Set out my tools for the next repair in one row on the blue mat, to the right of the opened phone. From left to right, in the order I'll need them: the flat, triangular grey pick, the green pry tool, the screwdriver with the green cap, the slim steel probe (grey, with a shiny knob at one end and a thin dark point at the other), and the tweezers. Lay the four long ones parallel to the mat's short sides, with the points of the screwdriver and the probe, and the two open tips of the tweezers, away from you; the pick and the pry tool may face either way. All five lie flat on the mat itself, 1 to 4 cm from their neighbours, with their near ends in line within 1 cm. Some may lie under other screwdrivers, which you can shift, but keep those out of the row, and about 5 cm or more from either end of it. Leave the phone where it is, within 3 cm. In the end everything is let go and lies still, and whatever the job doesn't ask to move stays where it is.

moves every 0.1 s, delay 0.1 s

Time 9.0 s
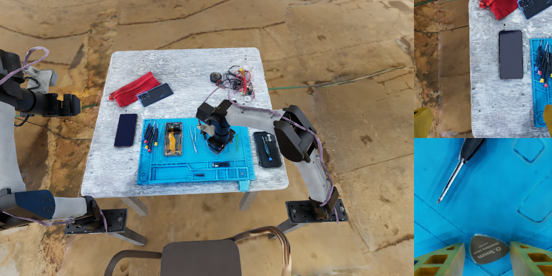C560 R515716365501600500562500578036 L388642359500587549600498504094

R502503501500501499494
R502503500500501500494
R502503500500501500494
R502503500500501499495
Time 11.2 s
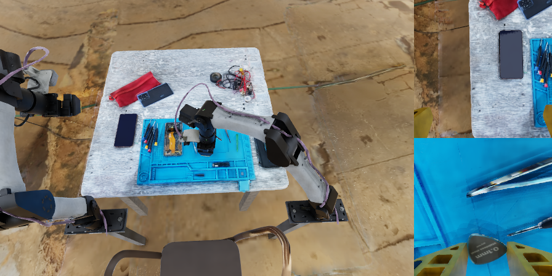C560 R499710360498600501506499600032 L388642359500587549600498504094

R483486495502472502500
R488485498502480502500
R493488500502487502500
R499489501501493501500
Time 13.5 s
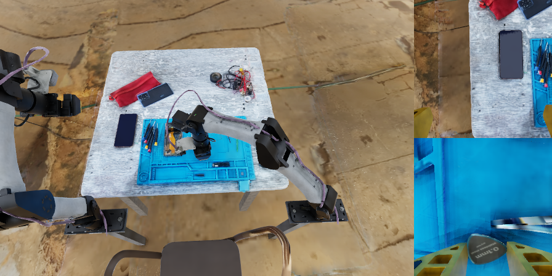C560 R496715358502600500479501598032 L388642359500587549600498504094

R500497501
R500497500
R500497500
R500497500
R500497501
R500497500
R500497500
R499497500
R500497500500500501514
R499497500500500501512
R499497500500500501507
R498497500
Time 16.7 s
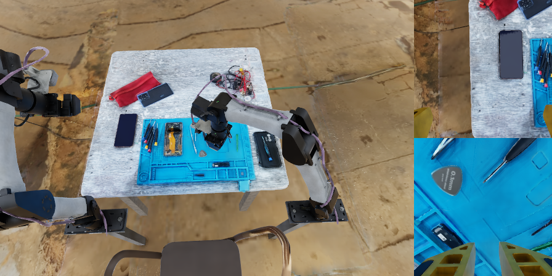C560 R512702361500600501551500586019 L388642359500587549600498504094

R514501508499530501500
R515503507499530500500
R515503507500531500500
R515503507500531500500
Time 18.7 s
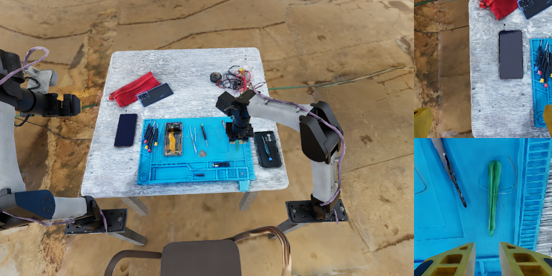C560 R531706366501600498600499500019 L388642359500587549600498504094

R502503503
R502503503
R502503503
R502503503
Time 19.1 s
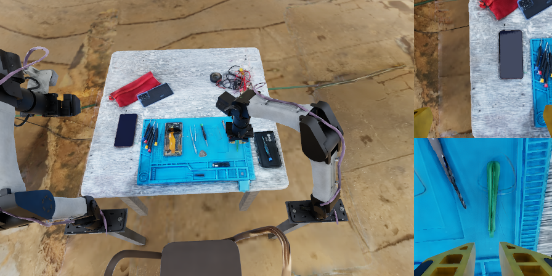C560 R531706366501600498600499498019 L388642359500587549600498504094

R502503503
R502503502
R501503501
R501503501
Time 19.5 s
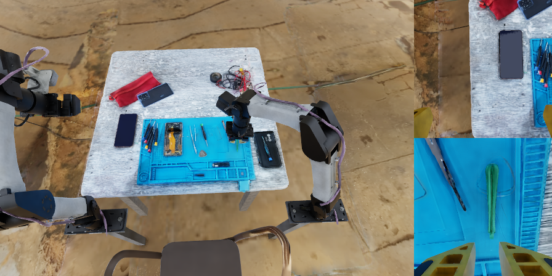C560 R531706367500600499600500496019 L388642359500587549600498504094

R501502500
R501502500
R500502500
R500502499
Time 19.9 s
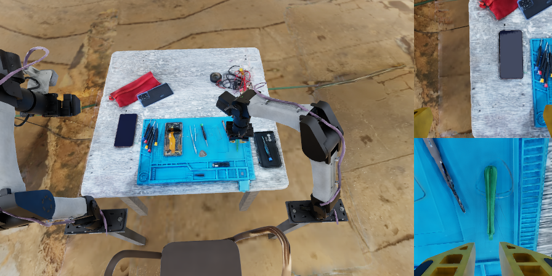C560 R531706367501600499600499496019 L388642359500587549600498504094

R500502499
R500502499
R500502499
R500502499
R500502499
R502510500
R504517501
R504518501
R502518503
R500516504
R499514504
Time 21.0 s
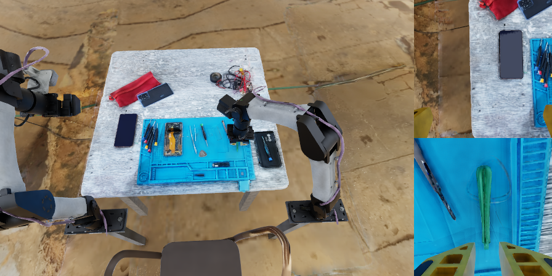C560 R532710366502600498600498496019 L388642359500587549600498504094

R499513502
R499512503
R499512502
R500512502
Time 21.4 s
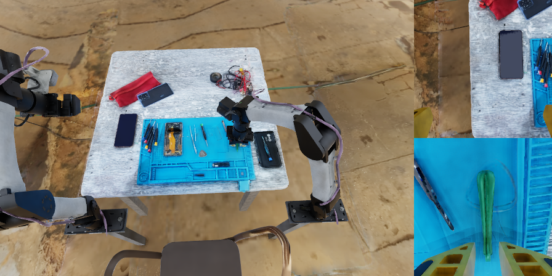C560 R532714367502600499600498495019 L388642359500587549600498504094

R500511502
R500508502
R500506502
R501505501
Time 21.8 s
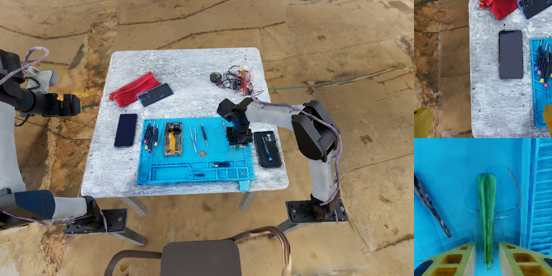C560 R532716367502600499600498496019 L388642359500587549600498504094

R501505501
R501505501
R501505501
R501505501
R501505501
R501505501
R501505501
R501505501
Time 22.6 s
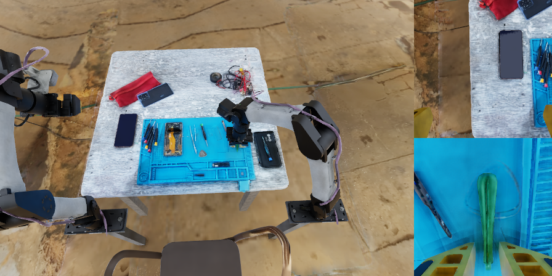C560 R532716367502600499600498496019 L388642359500587549600498504094

R501505501
R501505501
R501505501500500500495
R501505501500500500495
R502505500500500500494
R503505500500500499494
R503505500500500499495
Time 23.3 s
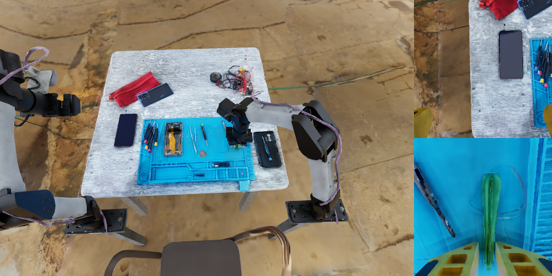C560 R532716367500600499600500497013 L388642359500587549600498504094

R504505500500500498495
R504505500500500498495
R503505500500500498495
R503505500500500498495
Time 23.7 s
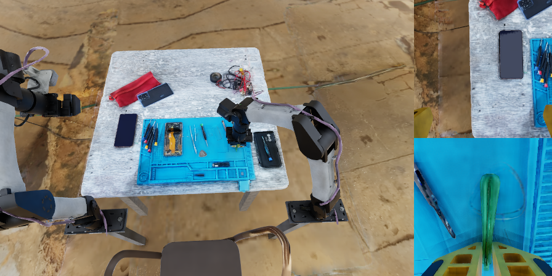C560 R532716367500600499600500497008 L388642359500587549600498504094

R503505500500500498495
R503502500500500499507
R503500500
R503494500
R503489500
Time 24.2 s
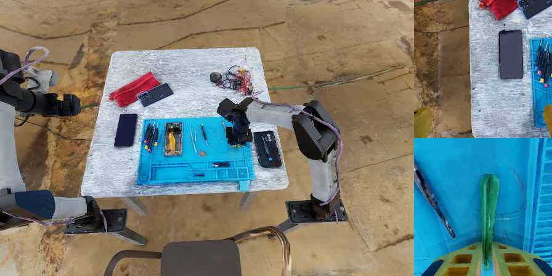C560 R532716367500600499600500497008 L388642359500587549600498504094

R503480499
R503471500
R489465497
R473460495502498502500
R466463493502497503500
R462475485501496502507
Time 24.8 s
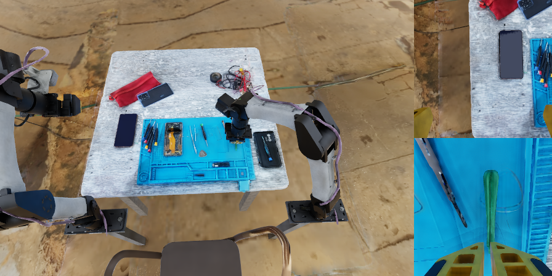C560 R528709368499600501600501498005 L388642359500587549600498504094

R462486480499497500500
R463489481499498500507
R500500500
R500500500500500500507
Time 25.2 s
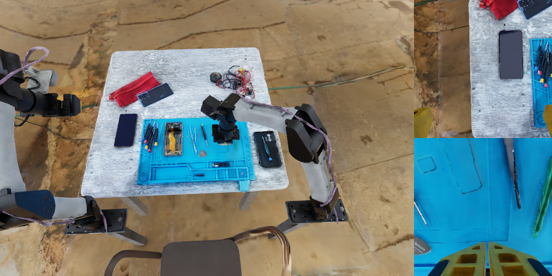C560 R517708365498600502600502504001 L388642359500587549600498504094

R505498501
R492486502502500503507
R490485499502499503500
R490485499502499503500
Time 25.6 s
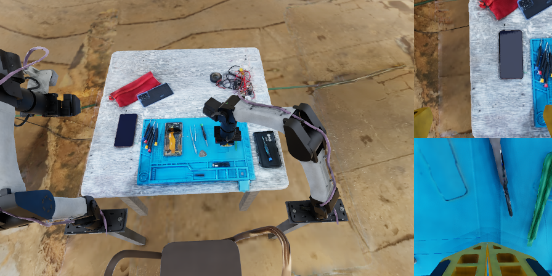C560 R520711365501600500600499502000 L388642359500587549600498504094

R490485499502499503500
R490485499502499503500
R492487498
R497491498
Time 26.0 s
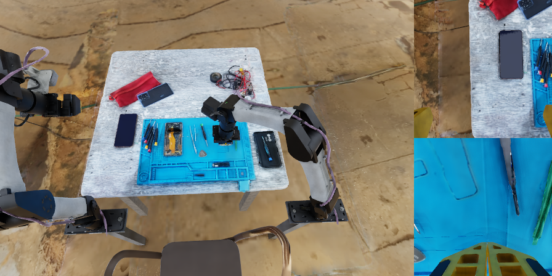C560 R518709366499600501600501503000 L388642359500587549600498504094

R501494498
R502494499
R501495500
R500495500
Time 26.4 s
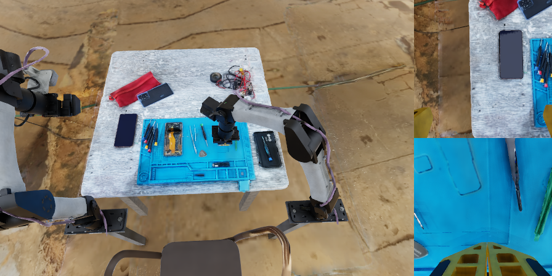C560 R518709365499600501600501504000 L388642359500587549600498504094

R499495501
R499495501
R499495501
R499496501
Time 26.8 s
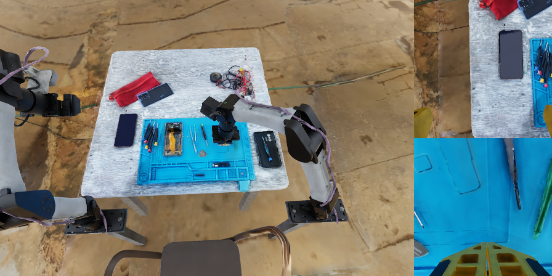C560 R518708365499600501600501503000 L388642359500587549600498504094

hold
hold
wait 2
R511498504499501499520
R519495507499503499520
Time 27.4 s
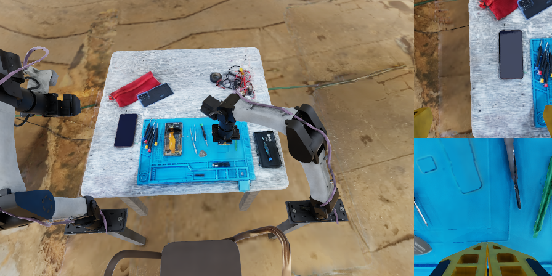C560 R517707365498600502600502503003 L388642359500587549600498504094

R524493508499503499513
R522496506498502499500
R520502502497501498500
R517507499497500497500
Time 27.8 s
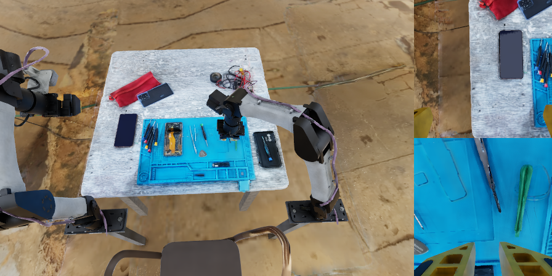C560 R522703369497600503600503498019 L388642359500587549600498504094

R518509498497499497500
R517508499497499497500
R515506501498500498500
R513505501
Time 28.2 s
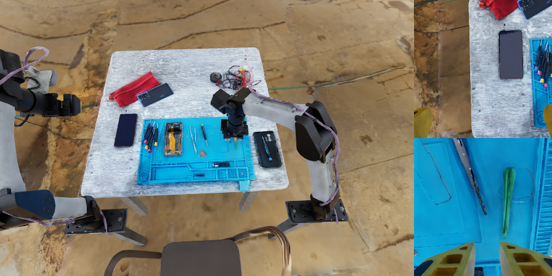C560 R526704369499600501600501497019 L388642359500587549600498504094

R514506500
R513506500498499498500
R510506500
R507506500
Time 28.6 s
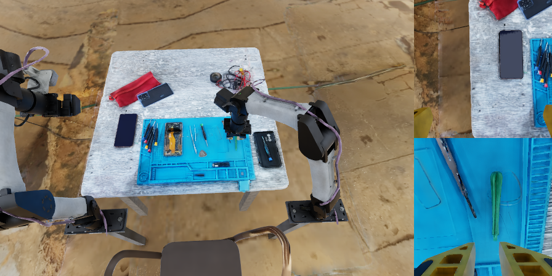C560 R529704370500600501600500496019 L388642359500587549600498504094

R505506498
R505506498
R505506497
R505506498
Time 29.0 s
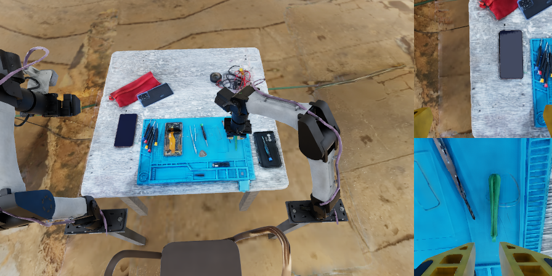C560 R529704370500600501600500496019 L388642359500587549600498504094

R505506498
R503504499
R501502499
hold
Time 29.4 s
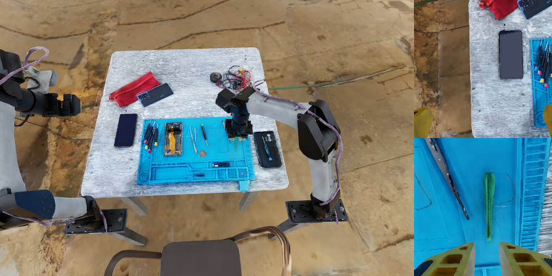C560 R530705369501600500600499497019 L388642359500587549600498504094

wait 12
R502510501
R503517501
R503519501499501500500
R500517503
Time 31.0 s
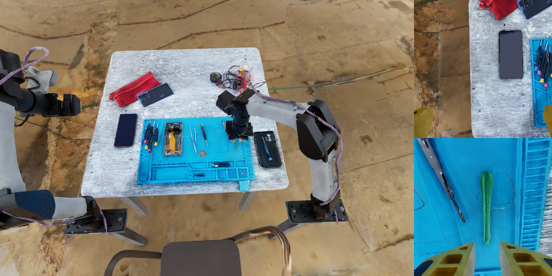C560 R531708369502600499600498497019 L388642359500587549600498504094

R499516505
R500517503
R500518502
R501518502
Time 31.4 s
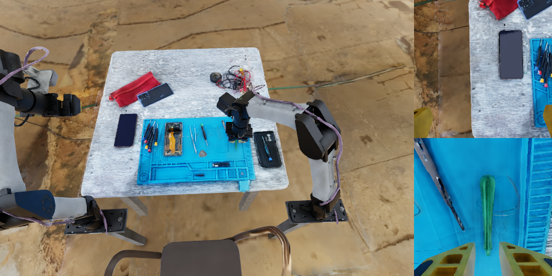C560 R531711369500600500600500497019 L388642359500587549600498504094

R501519502
R501518501
R502519500498500498500
R502519500498500498500
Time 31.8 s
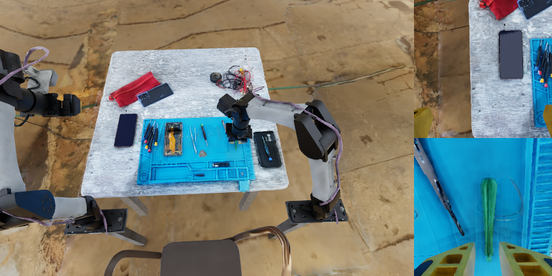C560 R531712369499600501600501497019 L388642359500587549600498504094

R503518500498500498500
R502516500498500498500
R502514500498500497500
R503513500497500497500
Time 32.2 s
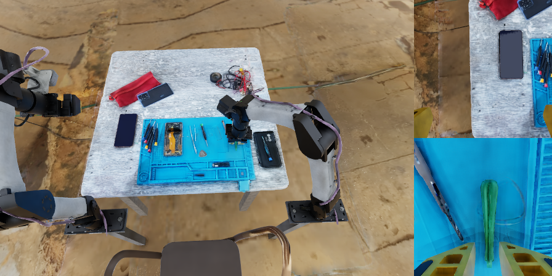C560 R531714369499600501600501497019 L388642359500587549600498504094

R503513500497500497500
R502512500498500498500
R501509501
R501505501
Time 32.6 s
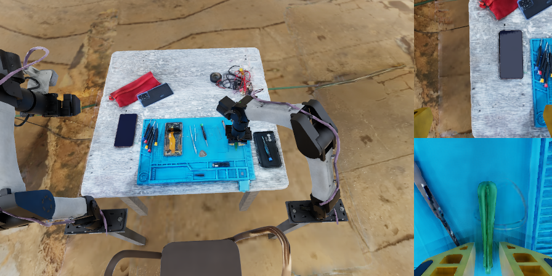C560 R531716369500600500600500497019 L388642359500587549600498504094

R501505500
R501505501
R501505501
R501505500
R501505500
R501505501
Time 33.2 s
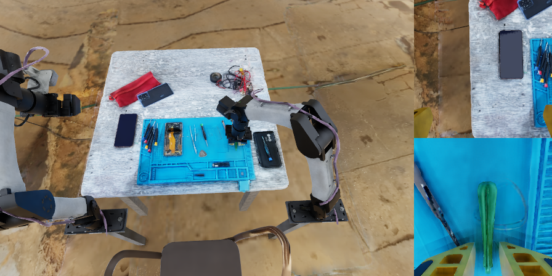C560 R531716369500600499600500497019 L388642359500587549600498504094

R501505501
R501505501
R501505501
R501505501500500499495
R501505500500500499495
R501505500500500499494
R501503500500500499494
R501503500500500499494
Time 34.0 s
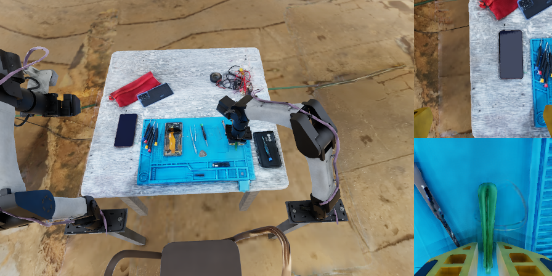C560 R531716369500600499600500497014 L388642359500587549600498504094

R501503499500500499495
R501503499500500499495
R502503499500500499495
R502503499500500499495
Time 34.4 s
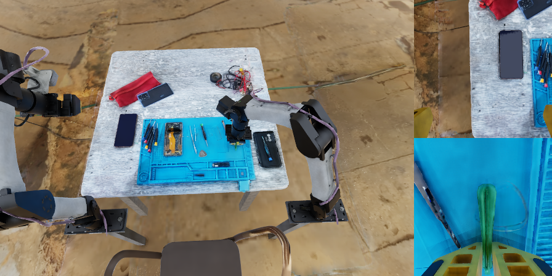C560 R531716370500600499600500497007 L388642359500587549600498504094

R502503499500500499495
R502503499500500499495
R502503499500500499507
R502503499
R502503499
R502503499
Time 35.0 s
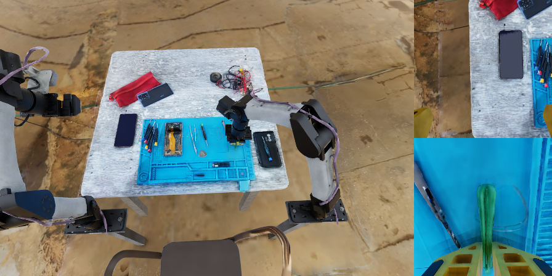C560 R531716370500600499600500497007 L388642359500587549600498504094

R502503499
R502503499
R502503499
R502503499
R502503499
R502503499
R502503499
R502503499
R502503499
R502500499
R501498499
R502492499
R502487499
R501478499
R501469500
R488464496501499500500
R474461492502498502500
R471465490502498502500
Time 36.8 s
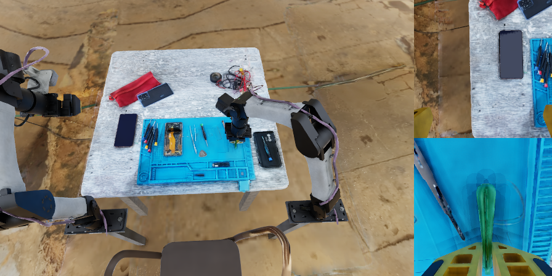C560 R530712371500600499600500497007 L388642359500587549600498504094

R465474484501497501500
R464480482501497501500
R466483484
R467486484501499502500
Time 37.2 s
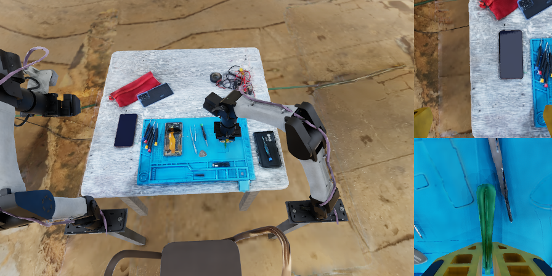C560 R518708368498600500600501503007 L388642359500587549600498504094

R470489487502499502500
R473490488
R476490490502500502500
R485492493501500501500
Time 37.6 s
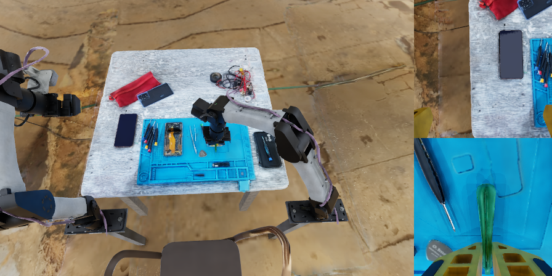C560 R508711365498600501600502506007 L388642359500587549600498504094

R494493495500501500500
R499493497
R499492497500501500500
R499491497500501500500
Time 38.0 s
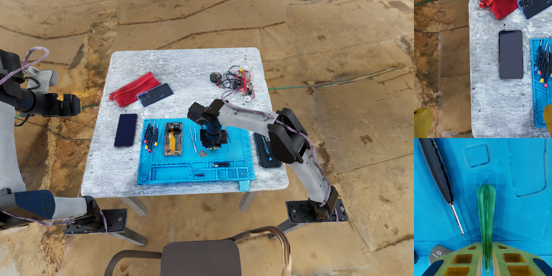C560 R506714363499600500600501506007 L388642359500587549600498504094

R499493497500501499500
R499491497
R498490497
R499491497500501500500
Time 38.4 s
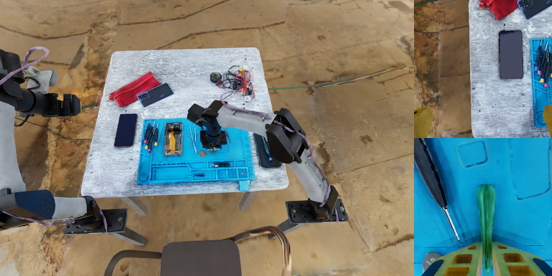C560 R507716363501600499600499506007 L388642359500587549600498504094

R499491497
R499491497
R499491497
R499491497
R499491497
R499491497
R499492498
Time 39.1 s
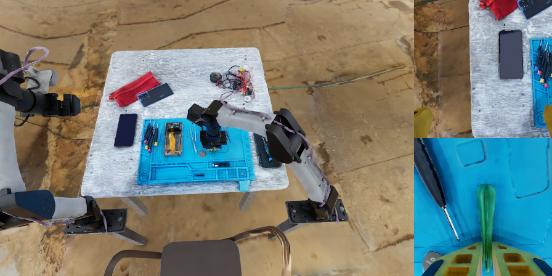C560 R507715363501600498600499505007 L388642359500587549600498504094

R498493499
R498494500
R498495501
R498495501
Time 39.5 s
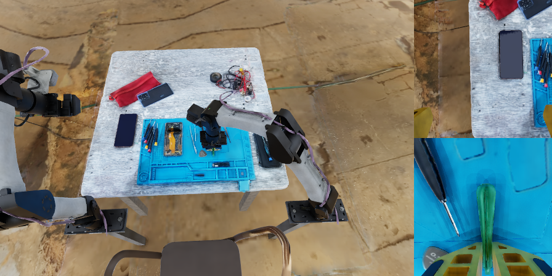C560 R507715362502600498600498505007 L388642359500587549600498504094

R499496501
R499496501
R499496501
R499496501
R499496501
R499496501
R499497501
R499496501
R499496501
R499497501
R499497501
hold
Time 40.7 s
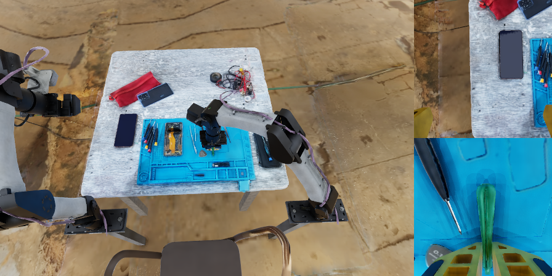C560 R507714362501600498600499505007 L388642359500587549600498504094

hold
hold
hold
R500500501501500500514
R500501500500500500512
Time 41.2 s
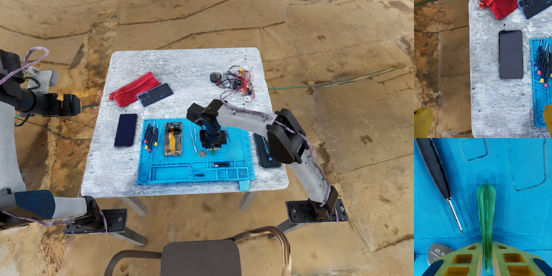C560 R506714362501600499600499505009 L388642359500587549600498504094

R500501500500500500507
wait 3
R499495501501500501500
R498489502502500503500
R496479503503500505500
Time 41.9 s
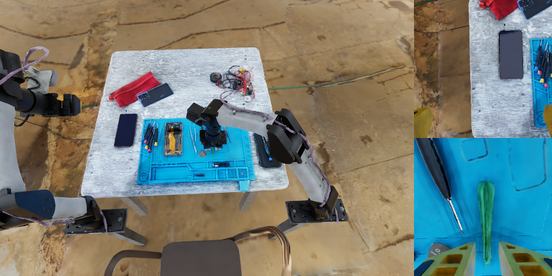C560 R506713362501600499600499505019 L388642359500587549600498504094

R495471503504500506500
R504475515503498504505
R512481527501495501505
R519488533499493499500
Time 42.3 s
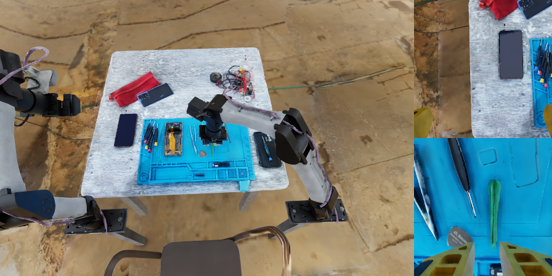C560 R504705364494600503600506507022 L388642359500587549600498504094

R526496538497491497500
R528507535495490495500
R525515529493489493500
R519523517492490493500
